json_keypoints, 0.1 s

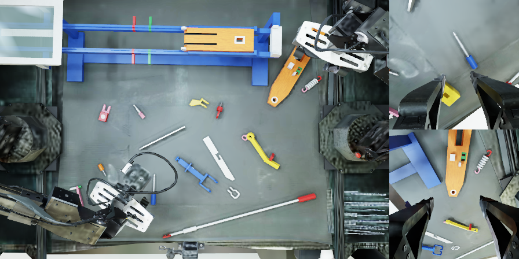R 180 -284 186, 4 -1 -100, -42 -91 -1, 61. L -149 139 92, 9 -18 -98, -52 -85 11, 34. Camera 10 -13 839, 2 0 -100, 0 -100 0
{"right": {"points": [174.4, -282.4, 305.7, 196.3, -247.1, 186.2, 162.7, -320.3, 185.5]}, "left": {"points": [-160.5, 160.9, 209.3, -163.2, 116.6, 94.6, -135.1, 161.9, 89.0]}}

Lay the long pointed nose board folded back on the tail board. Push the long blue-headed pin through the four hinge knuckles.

{"right": {"points": [179.9, -292.7, 279.6, 202.1, -258.4, 159.8, 165.8, -330.4, 159.6]}, "left": {"points": [-177.6, 154.9, 213.1, -173.8, 111.9, 98.1, -148.3, 157.9, 93.9]}}
